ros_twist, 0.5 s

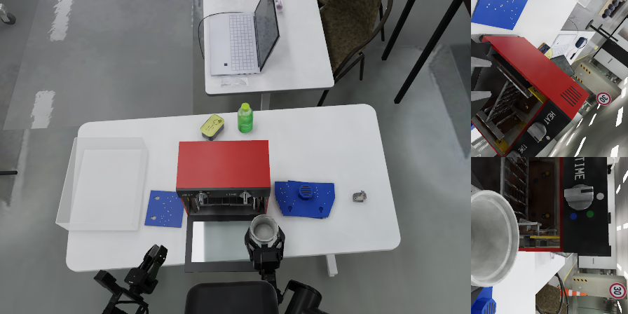R 386 -102 156, 99 0 -17, 0 -100 -1, 80. L 327 218 180, 88 -45 -13, -27 -71 65, 27. Camera 49 -25 1329, 45 0 -89, -5 -100 -2

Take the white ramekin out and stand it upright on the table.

right_twist: {linear: {x: -0.017, y: -0.121, z: -0.019}, angular: {x: 0.00, y: 0.01, z: -0.07}}
right_gripper: {position: 0.039}
left_twist: {linear: {x: 0.041, y: -0.071, z: -0.016}, angular: {x: -0.35, y: 0.08, z: 0.11}}
left_gripper: {position: 0.028}
